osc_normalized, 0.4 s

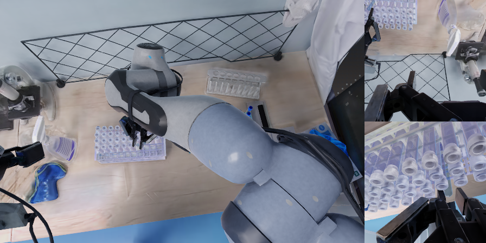R 410 146 116, -51 26 -82, -45 -89 0, 23. L 354 369 406, 50 0 -87, -2 100 -1, 88. Camera 171 30 979, 33 -4 -94, -14 -99 0

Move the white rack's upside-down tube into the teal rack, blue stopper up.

[-0.021, -0.052, 0.080, 0.000, 0.000, 0.000, 0.99, 0.000, 0.000, 0.000, 0.000, 0.000, 0.000, -1.00]
